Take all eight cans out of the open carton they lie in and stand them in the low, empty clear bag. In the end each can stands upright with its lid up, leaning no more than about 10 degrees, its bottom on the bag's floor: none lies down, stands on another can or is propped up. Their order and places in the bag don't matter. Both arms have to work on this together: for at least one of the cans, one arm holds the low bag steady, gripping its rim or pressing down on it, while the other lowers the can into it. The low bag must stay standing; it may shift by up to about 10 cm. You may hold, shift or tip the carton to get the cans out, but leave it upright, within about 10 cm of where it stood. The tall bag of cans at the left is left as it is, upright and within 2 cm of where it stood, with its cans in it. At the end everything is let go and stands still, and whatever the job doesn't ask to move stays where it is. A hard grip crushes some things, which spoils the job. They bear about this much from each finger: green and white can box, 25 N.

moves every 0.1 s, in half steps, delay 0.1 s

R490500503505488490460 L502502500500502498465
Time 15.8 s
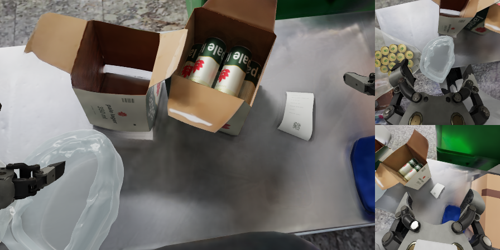C569 R579641333470558576593500536121e630655236 L437639288502583555600500495121e379601200

R479500509507476480460 L502502500498504498465
R477500510507474478460e523446492 L502504498496504496477
R477498510507474478477e525438490 L502504498496502496494
R485502509508476474489 L502506498498502496500
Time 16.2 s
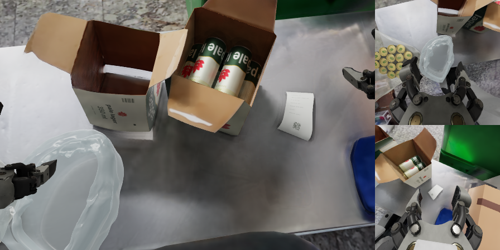C569 R574641334465558574585487551073e632651236 L437639288505584554600499493087e379602199

R481498511510474477500 L502504500498504496500
R479496513510474477500 L504504500498504496500e500496494
R475496512509474479500e494488526 L502504500498504496500e502494494
R473496510509474479500e492488526 L500502500498504498500
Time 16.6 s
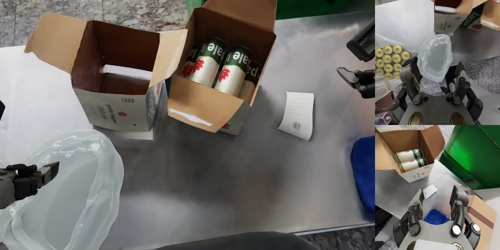C569 R570641336461560570569469565066e632647239 L438641288509584553599496490087e378602199

R479496511510474477500 L502502500498504498500
R475496512507474478500 L504502500498504496500
R473496512507474480500 L504502500498504496500
R471496512509472479500e488490527 L502504500496502496500
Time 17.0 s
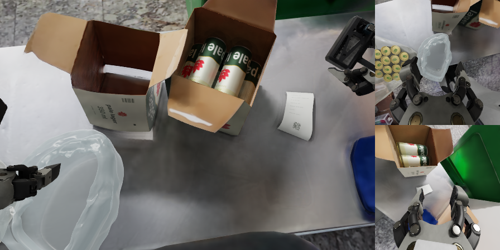C569 R565641338458563565546453575066e629646245 L439641288513585551599494486087e378603198

R473496512509472479500e492482524 L502504500496502496500
R477496510509474479500 L502504500498504496500
R477496512509474479500 L502504500498504496500
R473498510507474480500 L502504500498504496500
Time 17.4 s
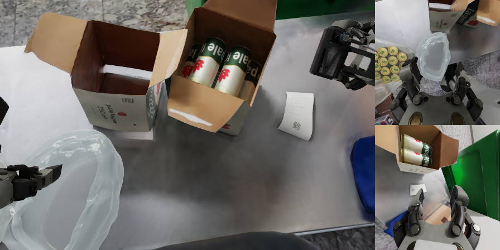C569 R560642340456566561521442579066e627644251 L439642288516585550598491484087e378604198

R471498512507476482500e488478523 L502504500496504496500
R473498512507476482500e493472520 L502504498496504496500
R479498511507478482500 L502504498
R475498510505480486500 L502506498498502496500
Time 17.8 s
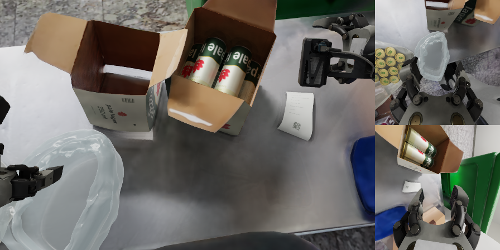C569 R556642342455569556501437578066e625640255 L440642288519586548598489482087e378604198

R471502510505478488500 L504506500496504496500
R487498513505482484500e517386481 L504504500496504496500e502496496
R493496514505484484500e505392486 L502504500498504496500
R489494513505482486500e494406494
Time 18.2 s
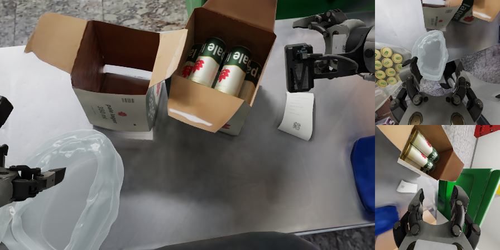C569 R549644344451572550482436575066e625624255 L441643287523586545597485479087e378605198

R487494515505482486500 L502502500498504496500
R483496513505482486500 L504502500498504496500
R479498511505484488500 L502504500496504496500
R477500510505482488500 L502504500498504496500
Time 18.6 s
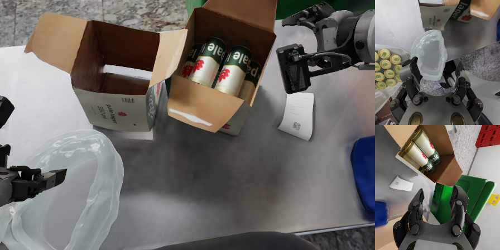C569 R545643346451574546468436570066e622611255 L441644287526586544596483476087e378605198

R477504510503482488500 L500504500498502496500
R477504512503482488500 L502504498496504496500
R477502510503482488500 L502504500496504496500
R477504510503482488500 L502504500
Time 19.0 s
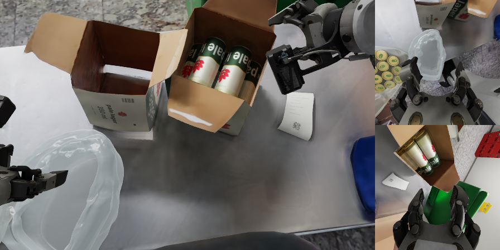C569 R541644348451577541454437563066e617605259 L442644287530586542594480474087e377606198

R475504510503482488500 L504504500498504498500
R475506510503482490500e461464515 L504504500498506496500
R475506510503480490500e457460513 L502506500496504496500
R479502513503482486500 L502506498e502494498
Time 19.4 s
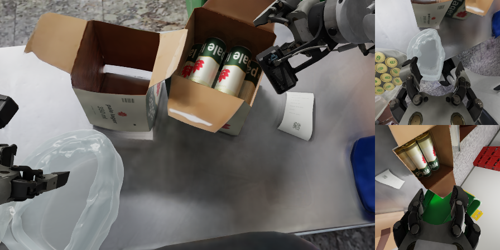C569 R536645350451579536442440554066e610599262 L443645287533586539593478471087e377606199

R477502512503482488500 L502504500498502498500
R475506510503482488500 L502500500498504496500
R477508510503482488500e449466511 L502502500498504496500
R473508510503482488500e445464510 L502504500498504496500
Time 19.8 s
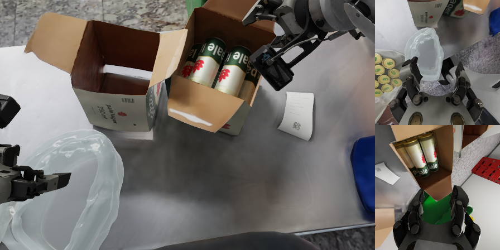C569 R531646352453583531430444544066e602595265 L443646287536586537592475469087e378605198

R479506513503486486500 L502504500496504496500
R479508511503486486500 L502504500
R479512511501488486500 L502506500498504498500
R479514509499492486500e443484512 L504504498498506496500
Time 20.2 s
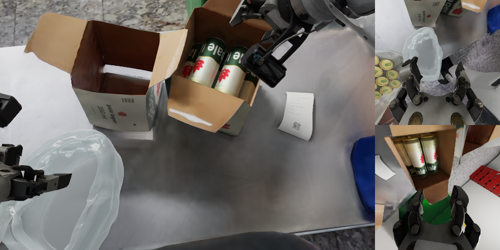C569 R527647354457586527421450535066e592590268 L444646286539585535590472467087e378605199

R479516509499494484500e441482510 L502504500496504496500
R483516509499496482500 L502504500
R481516509499498482500 L502504500498502498500
R483522507497500482500 L502504498498504496500
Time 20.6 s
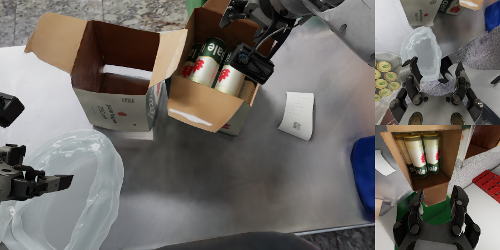C569 R523650356466591525415459533066e581588270 L445647286542585533589470465087e378605199

R482522505497500482500 L502506500496504496500
R483522507497500480500e433498507 L502504500496504496500
R481522507497500482500e429500505 L502504500
R488514505501500488500 L500504500498502498500
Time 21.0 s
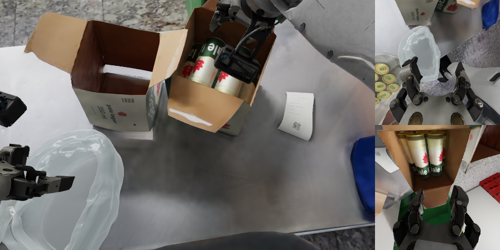C569 R520654357478595523411471534066e571589273 L445648286545584530587467463087e378605200

R490512503501500490500
R492512505499500488500
R488514503497500488500
R490514503499500488500
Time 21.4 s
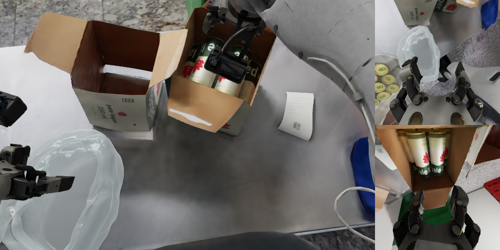C569 R518657358486597522408479534066e561591273 L445648286546584529586466462087e378605200

R490514505499500488500e454510499
R490514503499500490500e452510499
R494510504501500490500
R494508504499500492500 Le502490496
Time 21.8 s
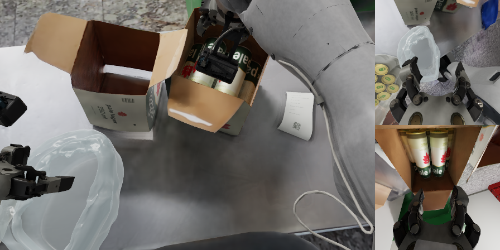C569 R516659359493597521407485535066e554593274 L445648286546584529586466462087e378605200

R494508504499500492500 Le502490496
R494510504501500492500
R492510501500500494500
R494508502498500494500
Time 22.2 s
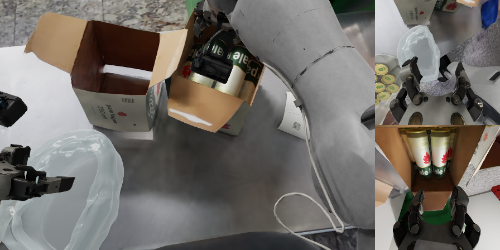C569 R515660360498598521407490535066e550596275 L445648286546584529586466462087e378604200

R496506502498500494500
R494508504500500494500
R494508502500500494500
R492510501498500494500
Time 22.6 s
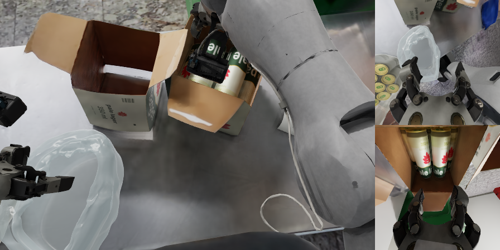C569 R515661360501598520407494535066e546600275 L445648286546584529586466462087e378604200

R494508502499500492500e470530502
R494510504501500492500
R494508504501500492500
R496504502
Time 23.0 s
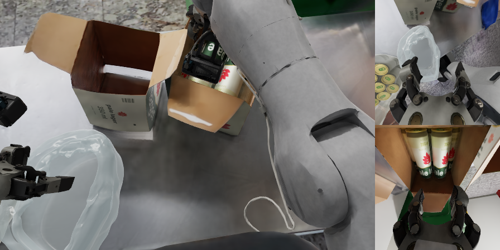C569 R514663360506598519407499536066e542604276 L445648286546584529586466462087e378604200

R496504502
R500500500
hold
hold
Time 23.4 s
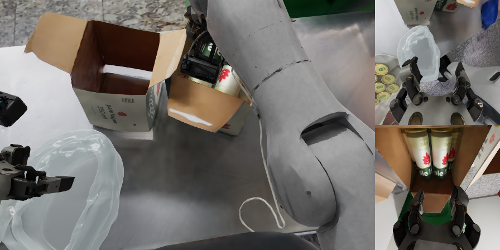C569 R513663360507598519407500536066e540607276 L445648286546584529586466462087e378604200

hold
hold
R515510481492500497464
R533520460486502493464
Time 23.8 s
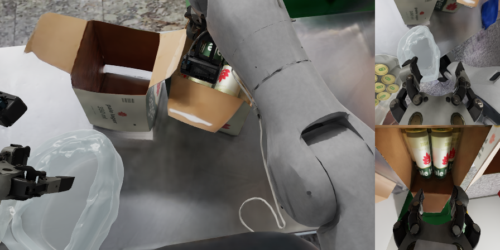C569 R514664359508598517406502535053e541605276 L445648286546584529586466462087e378604200

R543522451482502493477
R541520451482502493494
R539522455484502493500
R535526454484502493500
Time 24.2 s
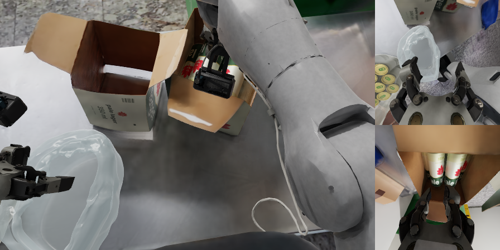C569 R522669349514599506407511536030e544598274 L445648286546584529586466462087e378604200

R531530460484502493500
R525534464486502493500
R520538469488502493500
R516536475490502495500
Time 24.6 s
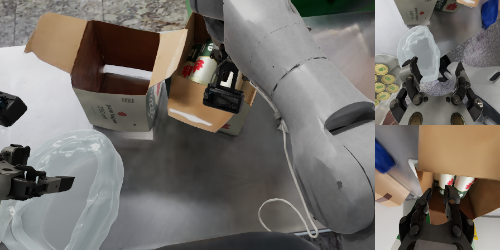C569 R527676342519598496408519535030e546597274 L445648286546584529586466462087e378604200

R511526485494500498500
R509524489
R505522490496500500500e490504499
R505520490e488506499
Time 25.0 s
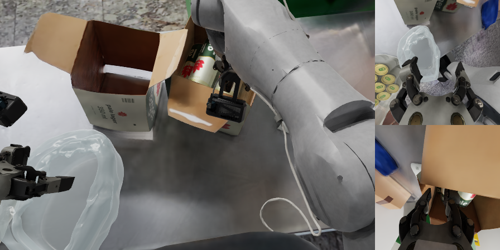C569 R528681339519598493409520535030e546597274 L445648286546584529586466462087e378604200

R506514496
R502512496
R500514496
R500516496
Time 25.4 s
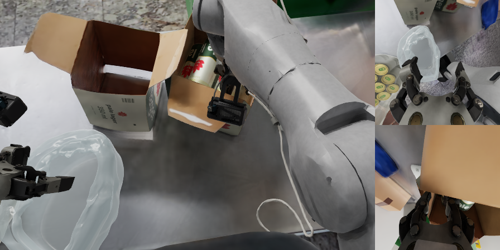C569 R529683339520598493409521535030e545597274 L445648286546584529586466462087e378604200

R500516494
R502514496
R502510496
R500506498
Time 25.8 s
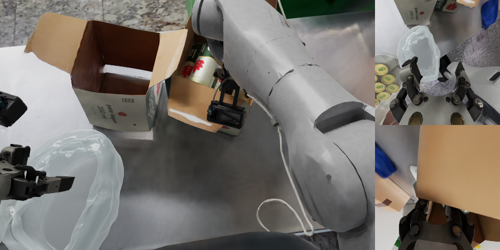C569 R529685338520598493409521535030e545598274 L445648286546584529586466462087e378604200

hold
hold
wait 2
R502500494
R505502490498502498500
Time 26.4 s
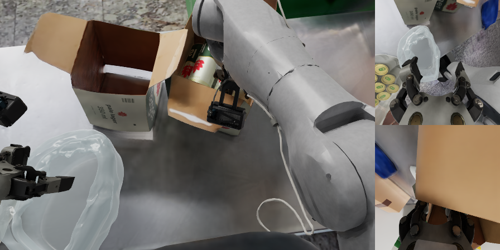C569 R529686338520598492409521535030e545598274 L445648286546584529586466462087e378604200

R507500488
R507500486
R507498484
R509498483
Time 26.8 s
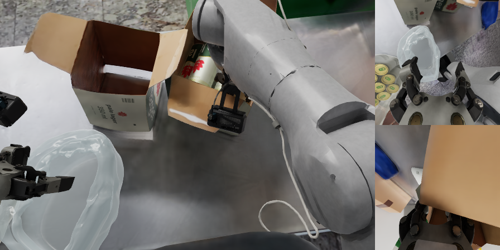C569 R530686336521598493409522535029e546596273 L445648286546584529586466462087e378604200

R509500479
R509502479
R507502480e493486487
R507504480e489488487
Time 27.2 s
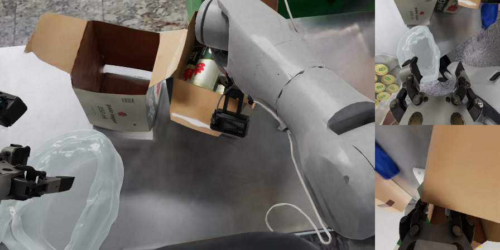C569 R531685334520598493409521535029e547593272 L445648286546584529586466462087e378604200

R509504479
R509504479
R507506482
R503506486
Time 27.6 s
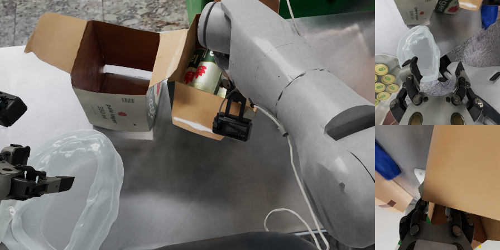C569 R531684332521598494409522535029e546590270 L445648286546584529586466462087e378604200

R503506488
R503506488
R503506490
R503506490
R503506490
R503506490
R503506490
R503506490
R503506490
R503506490
R503506490
R505506480
R510504471
R513504461
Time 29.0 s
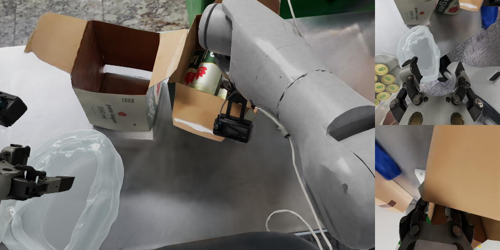C569 R532684331521598494409522535029e546589269 L445648286546584529586466462087e378604200

R513506461
R513508459
R513508459
R511508459494502500500
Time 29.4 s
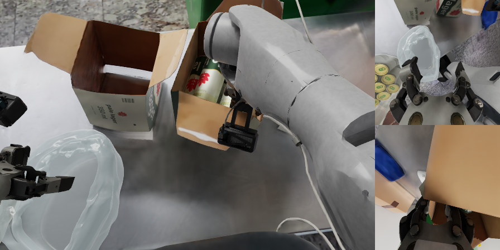C569 R533683328521598495409521535029e548585267 L445648286546584529586466462087e378604200

R500500500500500500500
R500500500
R502504502
R503502492
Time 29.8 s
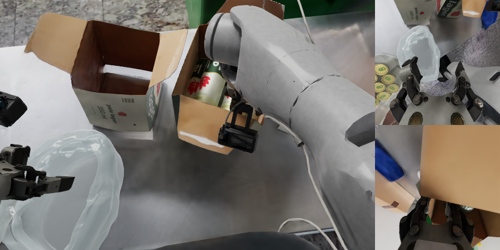C569 R534684327521598495409521536029e548585266 L445648286546584529586466462087e378604200

hold
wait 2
R502500496
R505500492
R505500488
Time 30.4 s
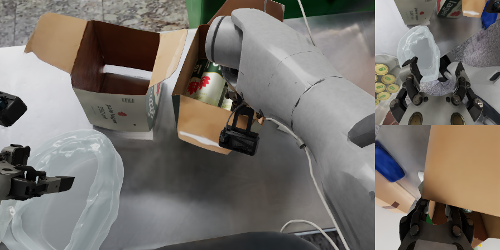C569 R534684326520598495409521536029e549584266 L445648286546584529586466462087e378604200

R505500488
R507500484e487494491
R507502480494502498500e485496491
R509504481494502496500
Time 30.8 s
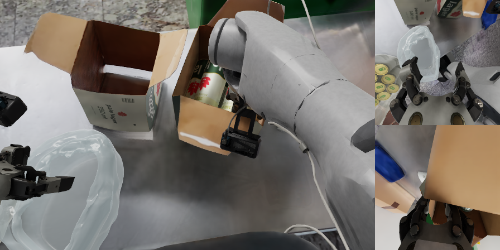C569 R534683325520598496409520535029e548582264 L445648286546584529586466462087e378604200

R507506480
R507506478
R508506476
R508508476494500500500
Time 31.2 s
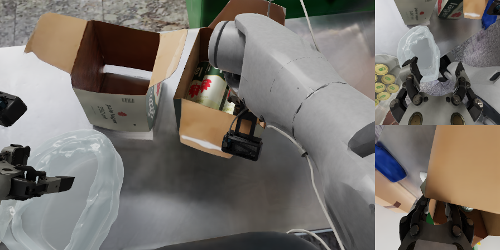C569 R535683324521598496409521536029e548581263 L445648286546584529586466462087e378604200

R508508474492500499500
R506508478494502500500
R505508482494502500500
R503508484
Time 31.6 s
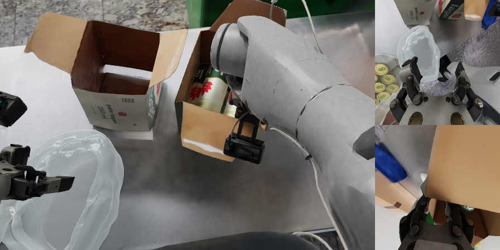C569 R536683322521598495409521535029e548580262 L445648286546584529586466462087e378604200

R503508484
R503508484
R503508486
R503508486
R503508486
R503508486
R503508486
R503508486
R503508486
R503508486
R503508482
R506508478
R508508476
R508508474
R506510478
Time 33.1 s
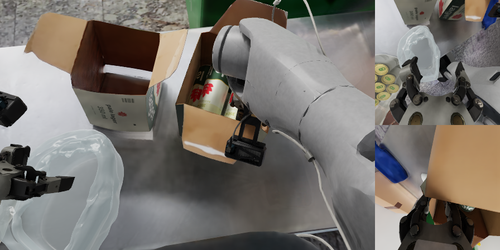C569 R537683321520598495409521535029e549579262 L445648286546584529586466462087e378604200

R503510482
R503510484
R503510484
R503510484
R503508484
R503508484
R503508484
R503508484
R501508486
R501508486
R501508486
R503508486
R498502496
R496496506
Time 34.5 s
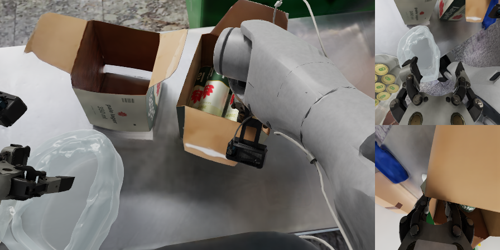C569 R537683320521598495409521535029e549579261 L445648286546584529586466462087e378604200

R491484517
R488474527502498502500
R488462533504498506500
R486454531503498508500
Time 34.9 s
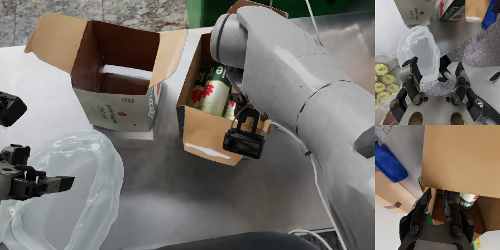C569 R535679323519598493408520535029e548581263 L445648286546584529586466462087e378604200

R483452537505498508537
R477456539505498508537
R471466542505496510523
R467474544503496510506
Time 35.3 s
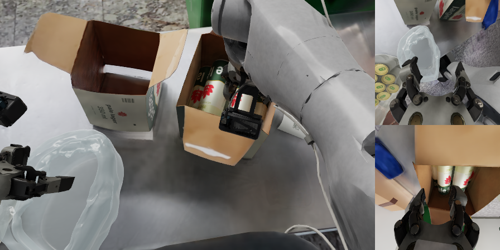C569 R529669332511599497406512533064e548582264 L445648286546584529586466462087e378604200

R469480540503496510500
R471486536503496508500
R476490526504498506500
R487496515
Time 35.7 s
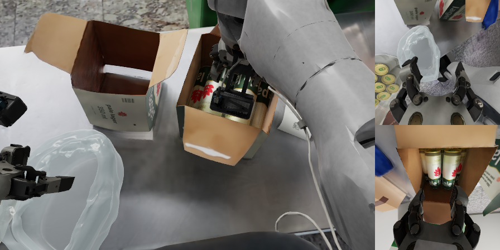C569 R524665338505600499405505531065e548585267 L445648286546584529586466462087e378604200

R489496511500498502500
R485494513500498504500
R489496515
R491496511502500502500
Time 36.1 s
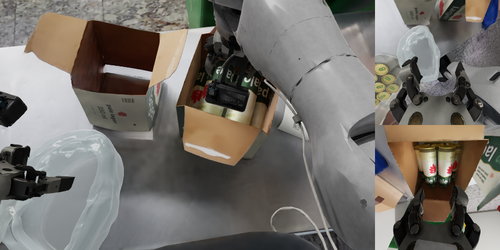C569 R521664341502600499405503531065e547588268 L445648286546584529586466462087e378604200

R491498509e505508508
R491496509502498502500
R489498507
R493496510500500504500
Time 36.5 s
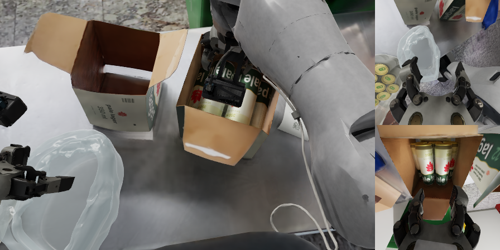C569 R519663343501600501405501530065e548589270 L445648286546584529586466462087e378604200

R496498506
hold
hold
hold
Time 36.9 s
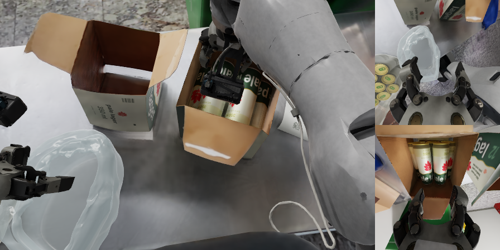C569 R518663344499600500405499530065e548592271 L445648286546584529586466462087e378604200

hold
R503526512500500500495
R502550524502500502495
R504564528
R502562526500500506500
R500564522
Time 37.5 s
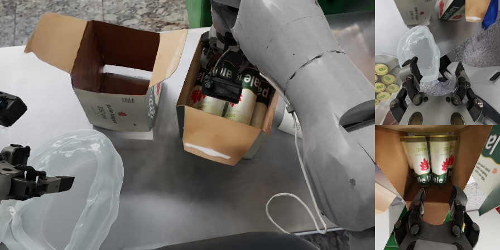C569 R519674349498600502404497529061e548597275 L445648286546584529586466462087e378604200

R499566516500500506500
R491564507
R494562502500500506500
R494550500
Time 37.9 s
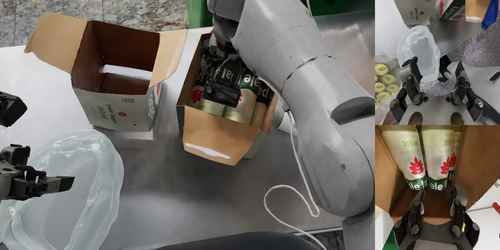C569 R519685352495600502405494529061e549604278 L445648286546584529586466462087e378604200

R498544496
R498534498
R498530496
R498524498
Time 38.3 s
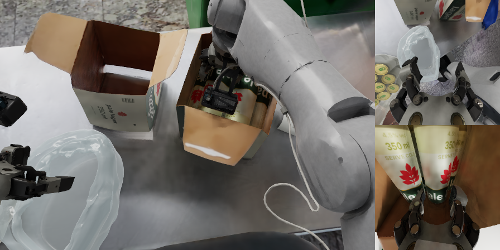C569 R518693352493600502405493529061e550607280 L445648286546584529586466462087e378604200

R498522498
R498512500500500500485
R498504500502502500485
R500500502502502500490
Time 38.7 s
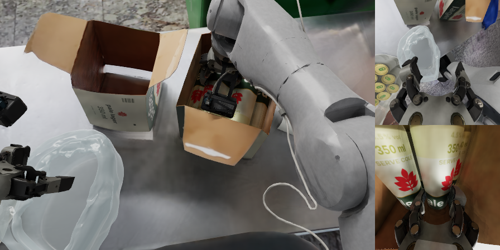C569 R518696351494600502405493529056e550609280 L445648286546584529586466462087e378604200

R498500500500500500490
R498500498500500500490
R500500502
R502500506
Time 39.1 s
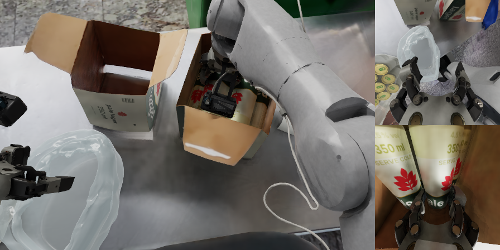C569 R518696352494600503405493530056e550609280 L445648286546584529586466462087e378604200

R501500508
R502500506
R500500502500498500514
R500500502500498500508
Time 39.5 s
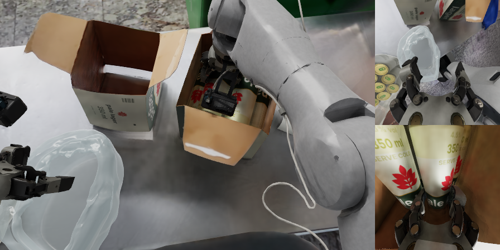C569 R518696353493600503405493530057e550610280 L445648286546584529586466462087e378604200

hold
hold
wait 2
R502490498
R500480498
